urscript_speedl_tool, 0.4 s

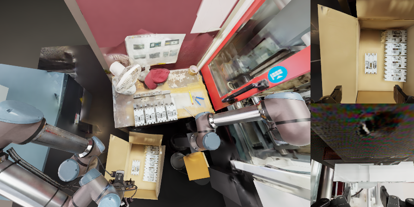R 1179 656 300, 87 8 48, 8 -100 2, 54. L -134 852 -234, 0 100 0, 100 0 -8, 88. Camera 974, 8 94 33, 100 -8 0

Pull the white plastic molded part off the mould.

speedl(in_tool([0.002, 0.002, 0.011, 0.07, -0.01, 0.03]), a=5) # right
rq_move(97) # right
speedl(in_tool([0.000, 0.000, 0.000, 0.00, 0.00, 0.00]), a=5) # left
rq_move(0) # left
